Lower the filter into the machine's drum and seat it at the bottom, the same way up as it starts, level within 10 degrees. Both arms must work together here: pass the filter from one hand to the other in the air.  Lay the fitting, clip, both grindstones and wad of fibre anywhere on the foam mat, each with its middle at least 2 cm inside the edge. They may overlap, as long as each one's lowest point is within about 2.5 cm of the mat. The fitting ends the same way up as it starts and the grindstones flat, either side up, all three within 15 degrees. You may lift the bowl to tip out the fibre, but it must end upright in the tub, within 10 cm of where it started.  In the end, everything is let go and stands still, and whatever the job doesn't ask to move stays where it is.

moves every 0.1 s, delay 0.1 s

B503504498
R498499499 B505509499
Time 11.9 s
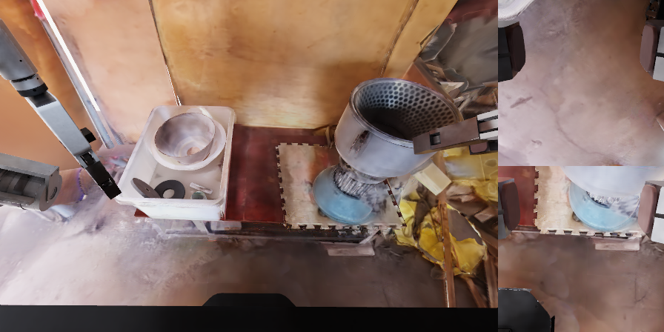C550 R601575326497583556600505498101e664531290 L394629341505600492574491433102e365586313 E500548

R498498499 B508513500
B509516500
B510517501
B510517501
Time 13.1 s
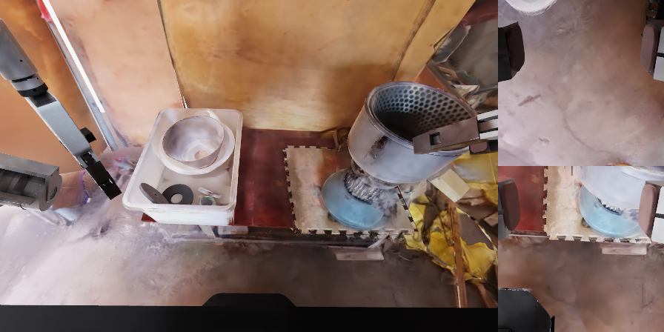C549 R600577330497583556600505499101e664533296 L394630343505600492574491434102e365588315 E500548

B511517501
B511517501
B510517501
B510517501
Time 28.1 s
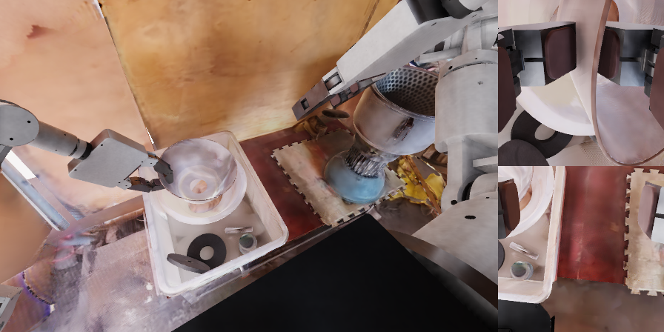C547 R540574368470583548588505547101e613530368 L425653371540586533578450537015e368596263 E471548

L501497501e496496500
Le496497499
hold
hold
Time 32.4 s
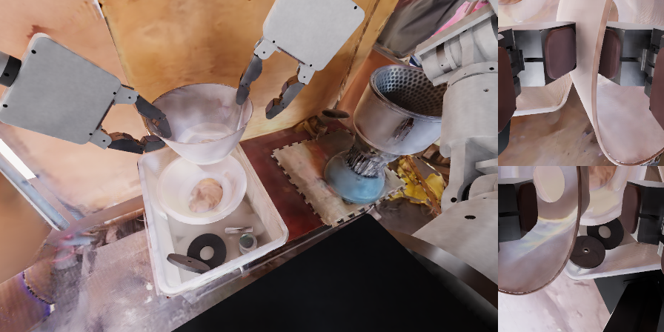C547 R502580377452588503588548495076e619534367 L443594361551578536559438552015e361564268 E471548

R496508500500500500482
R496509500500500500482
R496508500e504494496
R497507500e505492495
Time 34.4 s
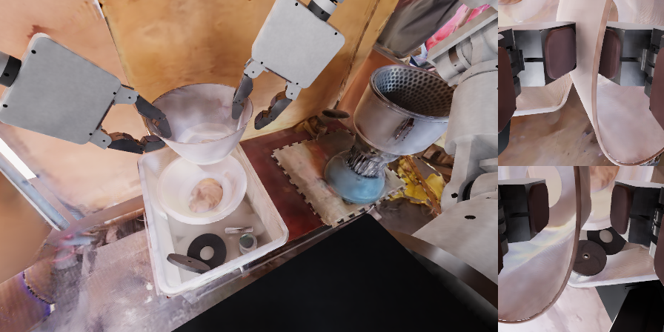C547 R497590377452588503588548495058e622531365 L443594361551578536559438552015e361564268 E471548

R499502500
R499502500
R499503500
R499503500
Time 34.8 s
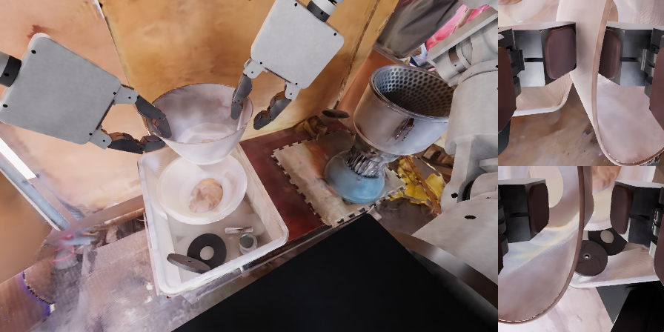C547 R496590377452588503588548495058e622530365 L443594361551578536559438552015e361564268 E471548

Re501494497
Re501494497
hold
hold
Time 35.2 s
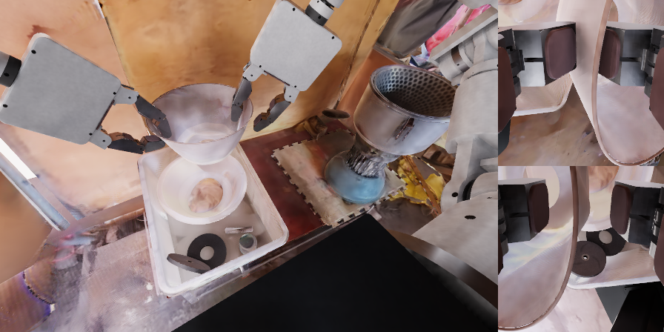C547 R496592378453588503588547494058e622530364 L443594361551578536559438552015e361564268 E471548

hold
hold
hold
R500500500500500500460
R500500500500500500460
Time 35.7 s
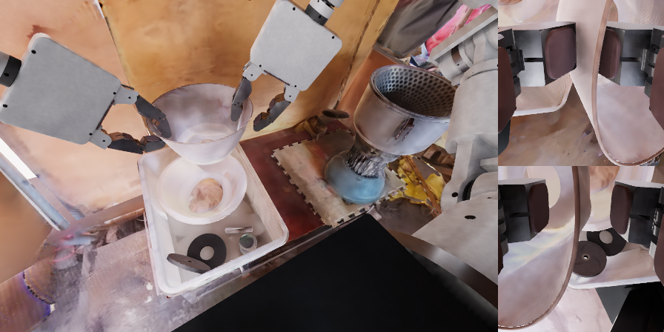C547 R496592377452588503588548494041e622530364 L443594361551578536559438552015e361564268 E471548

R501500500500500500493
hold
hold
hold
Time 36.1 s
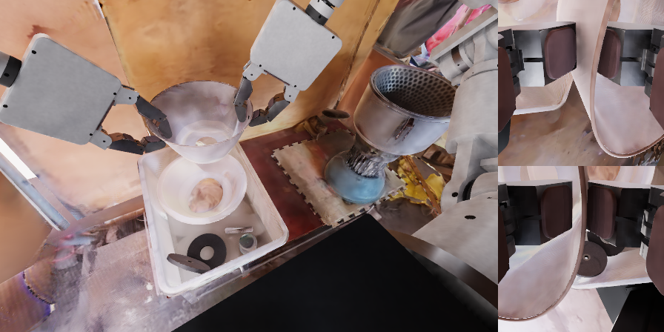C547 R496592378452588503588548494016e623530364 L443594360551578536559438552015e361564268 E471548

hold
hold
hold
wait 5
L500500500500500500515
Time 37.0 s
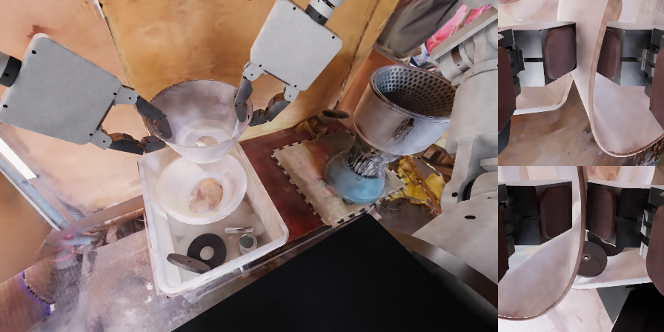C547 R496592378452588503588548494016e623530364 L443594360551578536559438552015e361564268 E471548

L500500500500500500515
hold
L500500500500500500506
hold
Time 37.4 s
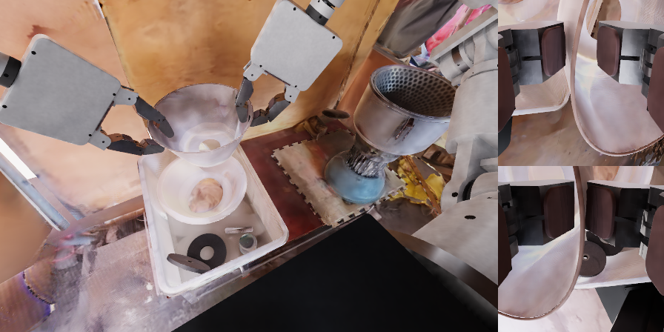C547 R496592377453588503588547494015e623530364 L442594360550579536559439552031e361564268 E471548

hold
hold
hold
L500500500500500500505
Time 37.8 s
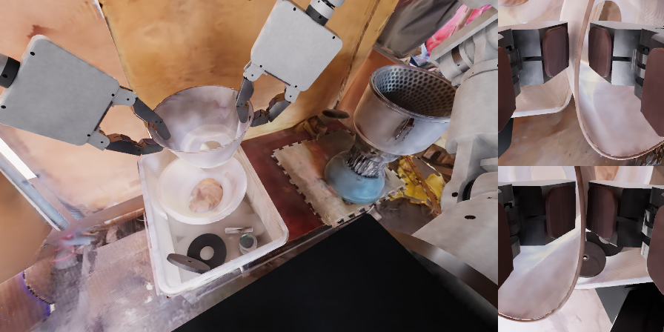C547 R496592378453588503588547494016e623530364 L441595360550579536559439553026e361564267 E471548

L500500500500500500505
hold
hold
hold
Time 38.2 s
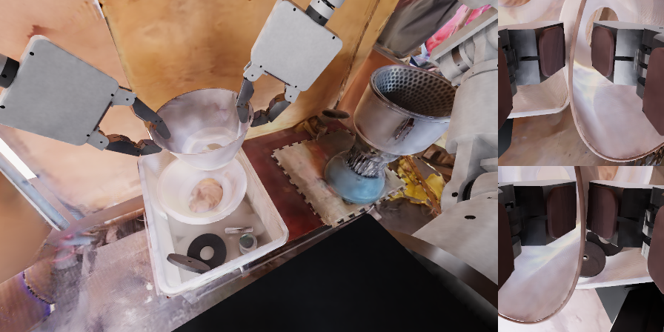C547 R497592378453588503588547494016e623530364 L441595360550579536559439553025e361564267 E471548

L500500500500500500505
L500501500500500500505
L500500500
hold
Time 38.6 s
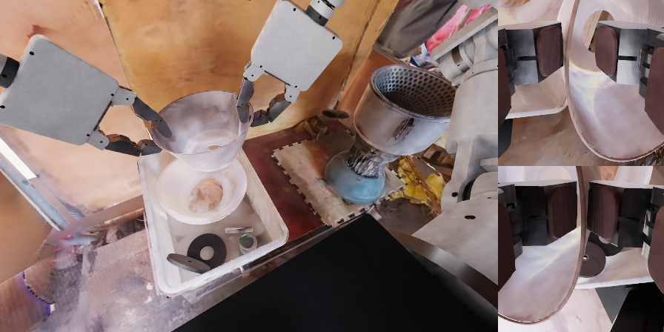C547 R497592378453588503588547494015e623530364 L441595360550579536559439553030e361564267 E471548

hold
hold
L500500500500500500505
hold
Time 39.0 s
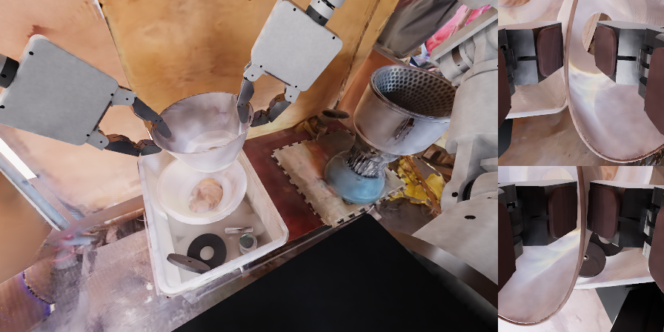C547 R497592378453588503588547494015e623530364 L441595360550579536559439553031e361564267 E471548

hold
hold
hold
L500500500500500500505
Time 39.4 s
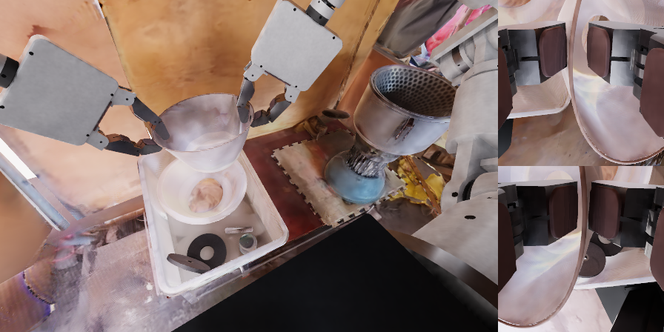C547 R497592378453588503588547494016e623530364 L441595360550579536559439553023e361564267 E471548

L499500500500500500506
hold
hold
hold
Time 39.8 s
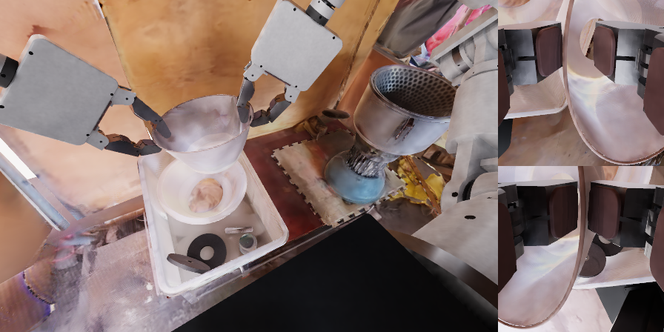C547 R497592378453588503588547494015e623530364 L441594361550579536559439553027e361564267 E471548

hold
L500500500500500500505
hold
hold
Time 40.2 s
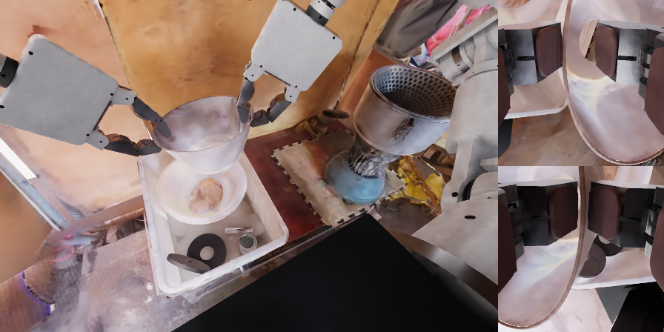C547 R497592378453588503588547494015e623530364 L441594361550579536559439553031e361564267 E471548

hold
hold
L500500500500500500505
L499501499500500500506
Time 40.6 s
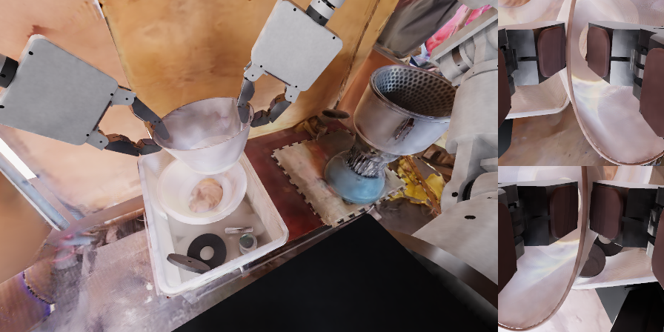C547 R497592378453588503588547494016e623530364 L441594361550579536559439553027e361564267 E471548

L500500500
hold
hold
hold
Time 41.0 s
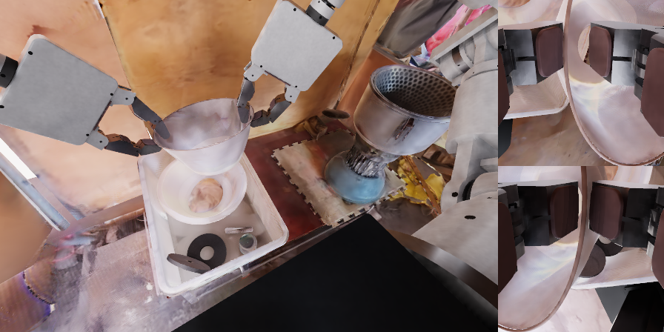C547 R497592378453588503588547494016e623530364 L441594361550579536559439553024e361564267 E471548

L500500500500500500506
L497496497500500500518
L494491495500500500515
L492489496e507501504
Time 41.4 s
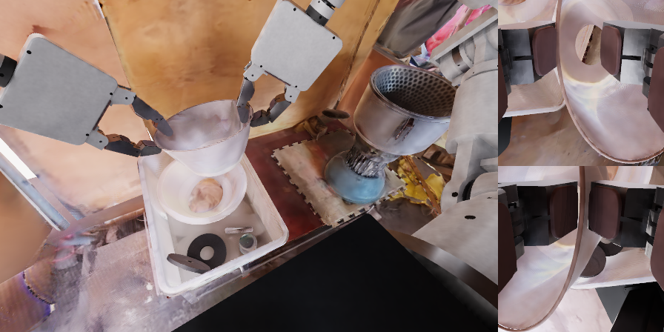C547 R497592378453588503588547494016e623530364 L441593360551578536559438552039e361564267 E471548

L493490497500500500506e511504506
L495490496500500500537
L494489495500500500535
L493489495500500500510
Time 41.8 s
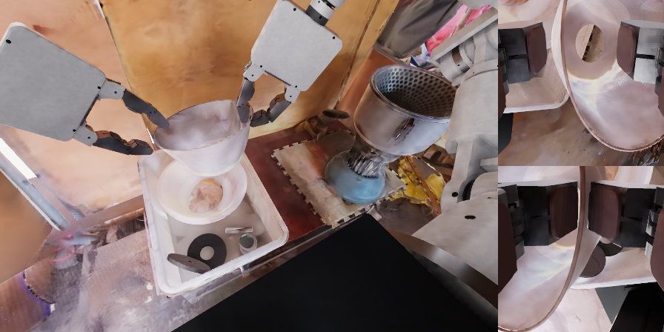C547 R497592378453588503588547494016e623530364 L438589358551578536558438553073e363564268 E471548

L493489496e507500504
L493489496500500500528e509501505
L494488495500500499529
L493488495500500500507
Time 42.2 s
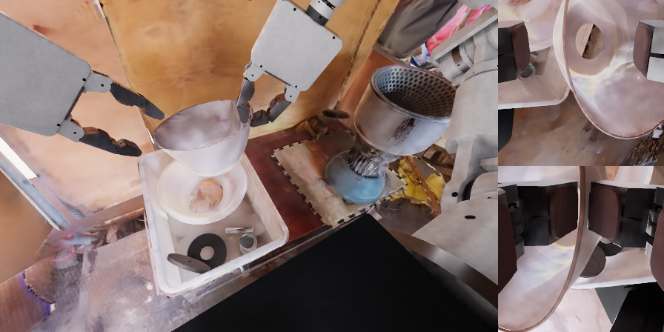C547 R497592378453588503588547494016e623530364 L435584356551578536558438553098e364563269 E471548

L492489495
L496493498e504500502
L500497500
hold
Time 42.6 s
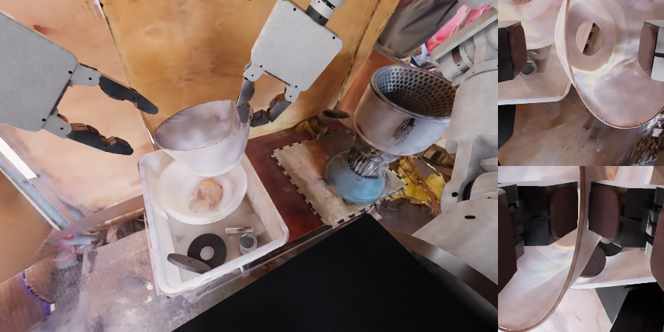C547 R497592378453588503588547494016e623530364 L433580354551579536558438553102e364561269 E471548

hold
hold
R503496506501500500500e500498499
R512487523506501499500e505495496
R525473545512503499500e512492491
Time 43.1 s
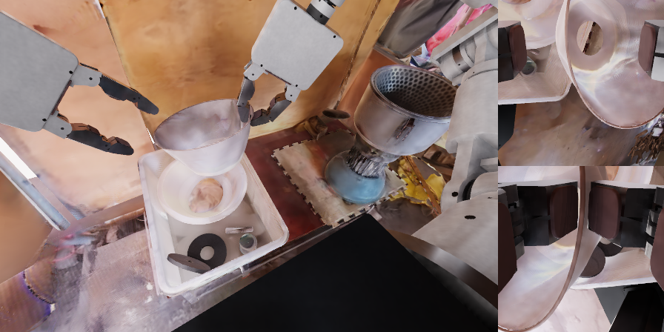C547 R498591379453588505588547496016e624529363 L433580354551579536558438553102e365561269 E471548

R540456564517505500500e520491486
R559440576521508499500e527491482
R579426581524511499500e531491478
R600415578524514499500e535494474
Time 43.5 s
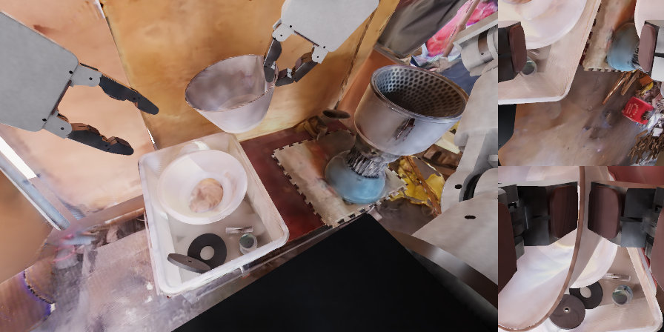C547 R519571408457584533589545500016e632525357 L433580354550579536558438553102e365561269 E471548

R621411569522517499500e535498473
R639412552519519500500e536503471
R652424531515521501500e536508471
R657443509511521504500e534515472
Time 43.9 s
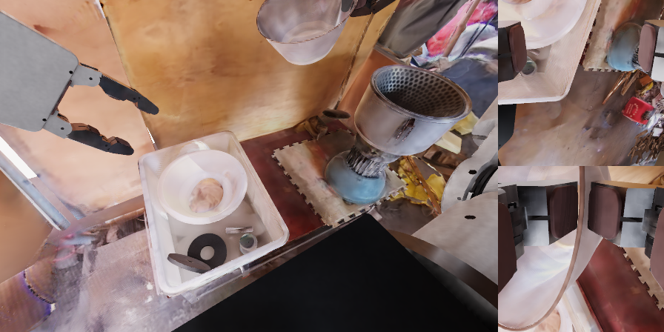C547 R575535435474570566590543490016e647526346 L433580354551579536558438553102e365561269 E471548

R653466490506520507500e531521475
R643492474501518509500e526524479
R622517464498514512500e522528483
R597535460495510514500e518530488
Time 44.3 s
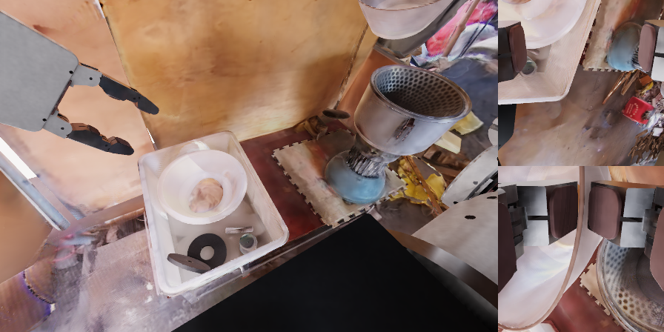C547 R640525429489564576580552468016e659534336 L433580354551579536558438553102e365561269 E471548

R573548460493507516500e512529492
R548553463493503516500e508528496
R526552468493499515500e505525499
R510545475494497514500e502521501
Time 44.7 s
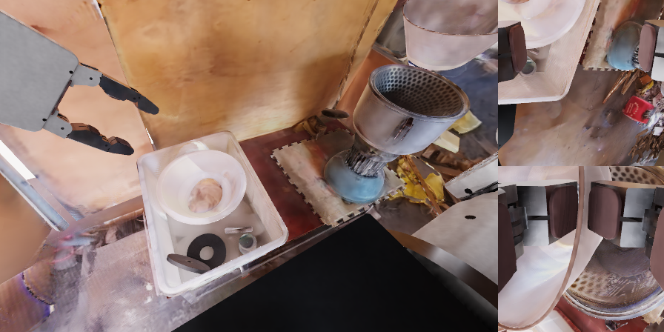C547 R668546412480569570564563456016e664546333 L433580354551579536558438553102e365561269 E471548

R501536480496497512500e500517503
R497526486497497509500e499513503
R497514493498498505500e500506501
R499505497e500502500
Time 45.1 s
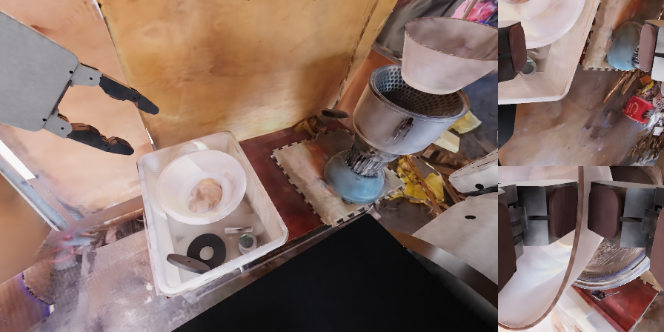C547 R669560404467569564555569454016e665552333 L433580354551579536558438553102e365561269 E471548

hold
hold
hold
hold
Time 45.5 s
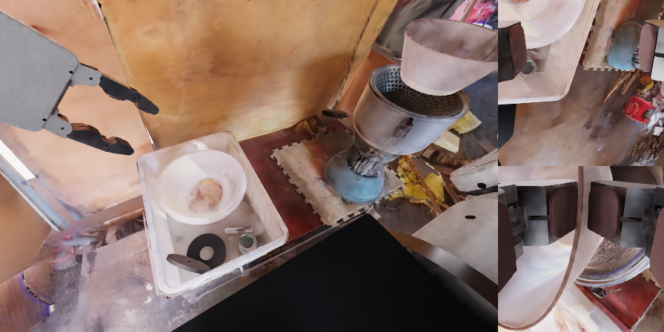C547 R669561403466569564555570454016e665554334 L433580354551579536558438553102e365561269 E471548

R500506501501501500500
R500512501501503501500
R499514502501504501500
R499514502501504501500
R500514501501504502500
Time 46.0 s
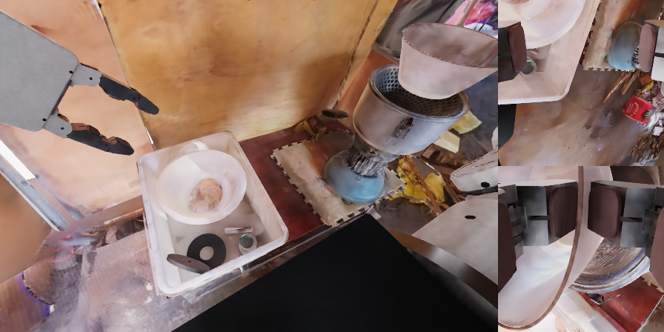C547 R669566404468568566552571453016e663559336 L433580354551579536558438553102e365561269 E471548

R500514501501504502500
R499514502501504501500
R499513502502503501500
R499514501
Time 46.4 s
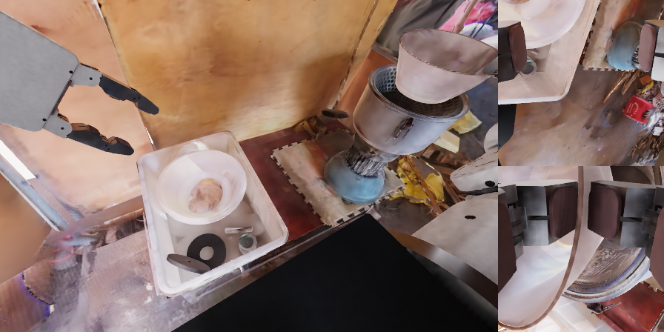C547 R669572404471566569548573451016e661567338 L433580354551579536558438553102e365561269 E471548

R499514502500501500500
R499514502
R499514501499500499500
R499514501
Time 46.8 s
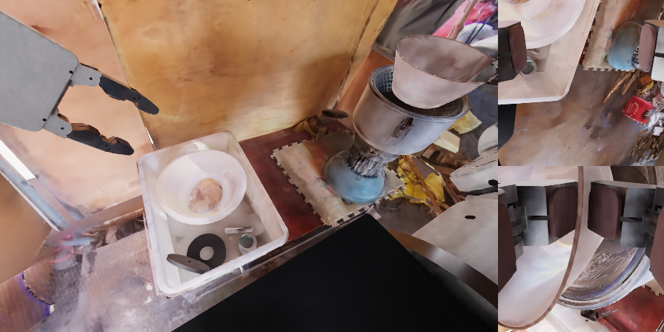C547 R669577405471566570547573451016e659573340 L433580354551579536558438553102e365561269 E471548

R500514502
R500514502
R499508501e501508495
R499508501498500499500e503508494
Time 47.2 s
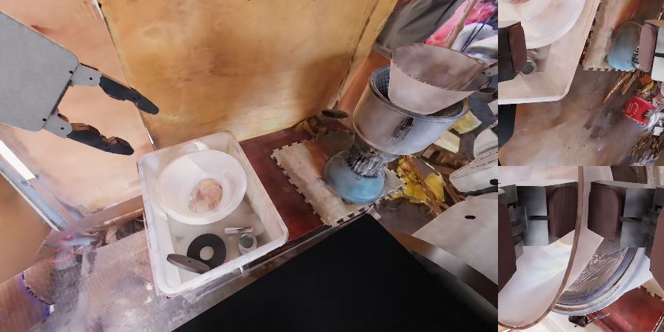C547 R668583406472566569548573450016e658577340 L433580354551579536558438553102e365561269 E471548

R500513501497500497500
R499514501497500497500
R499515501497500497500
R500515502497500497500
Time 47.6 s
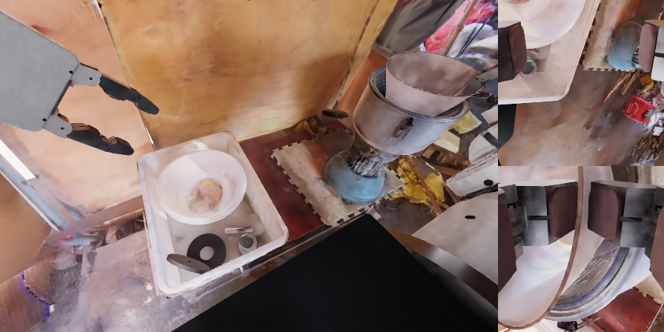C547 R668588406474569567550569448016e658581338 L433580354551579536558438553102e365561269 E471548

R500510501
R499509502496500496500
R498512503494500494500
R498509501496500496500
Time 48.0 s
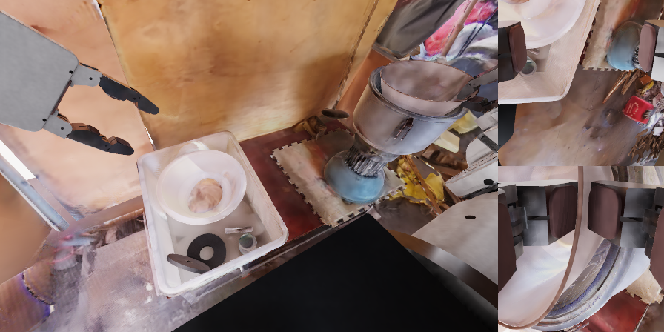C547 R668593407478574563554563444016e658583338 L433580354551579536558438553102e365561269 E471548

R499507501497500497500
R499508502497500497500
R498503501498500498515
R498496501499500500515
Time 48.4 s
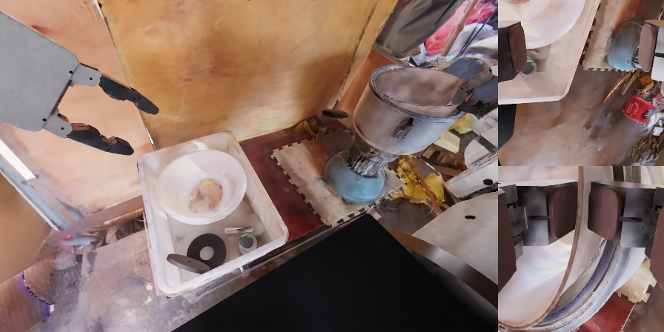C547 R667595408482578560557558442019e658584337 L433580354551579536558438553102e365561269 E471548

R499491498500500500512e505494496
R501489494500500500507e506492495
R502489493
R501492496
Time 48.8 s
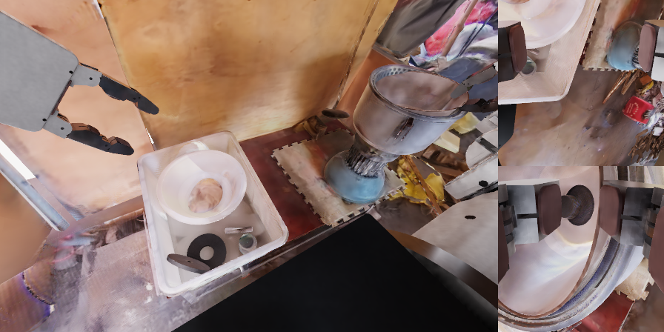C547 R667592406482578559557557441036e659581336 L433580354551579536558438553102e365561269 E471548

R501491497501500500531
R500488496500500500529
R500486496500500500508
R500485497
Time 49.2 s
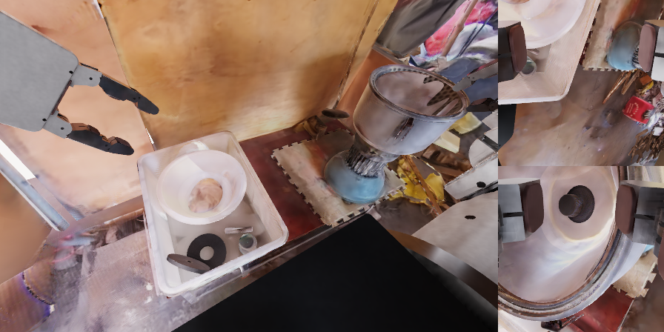C547 R667588405482579559557557441065e661577336 L433580354551579536558438553102e365561269 E471548

R501486497
R501486496
R500486497500500500535
R500486498500500500535
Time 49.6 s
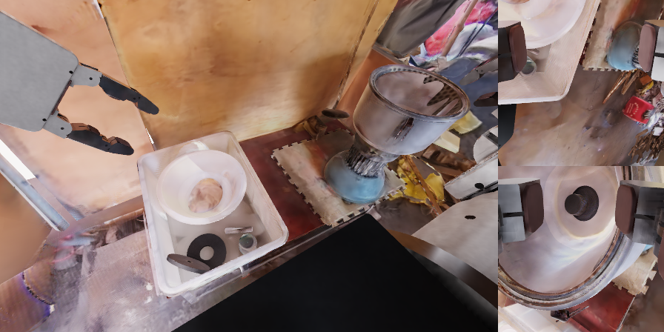C547 R668582403482578559557558441076e662572336 L433580354551579536558438553102e365561269 E471548

R500486498500500500511
R500486498
R500486498
R500486498
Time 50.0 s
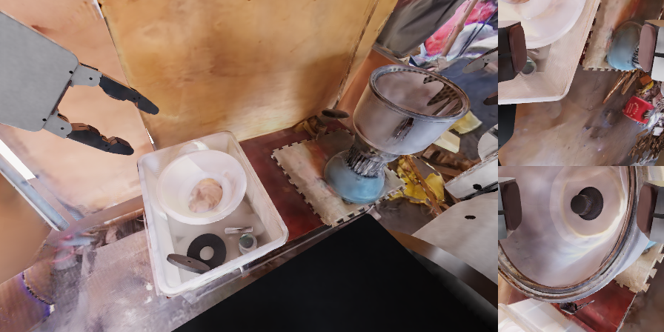C547 R668576402482578559557558441100e663566336 L433580354551579536558438553102e365561269 E471548

R500485498
R500489499
R500495500
hold
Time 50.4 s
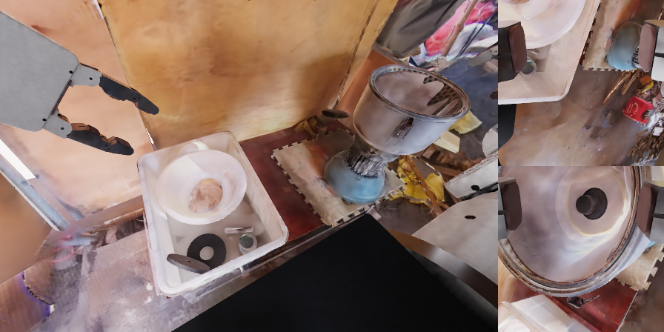C547 R667572402482578559557557441100e663562335 L433580354551579536558438553102e365561269 E471548

hold
hold
L500512508499497499500e500507500
L499543529495489498500e503521501
L496584548489480499500e509534502
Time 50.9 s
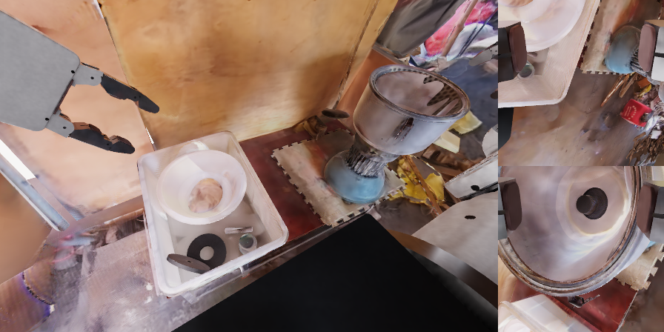C547 R667571402482578559557557441100e663561336 L433584358549579537555439556102e365563269 E471548

L493620555487476501500e513545501
L493641551489476503500e516553498
L495645538492479505500e519555495
L500634523495484507500e520551493
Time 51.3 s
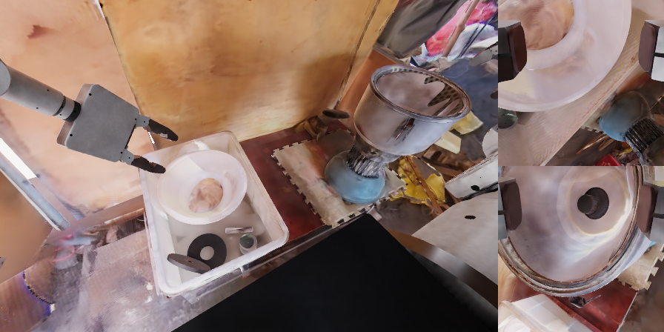C547 R667571402482578559557557441100e663561335 L429634382533585540531450580102e370581269 E471548

L505604511498490506500e517539493
L506563502499495503500e511524494
L503525498e505509498
L501504499
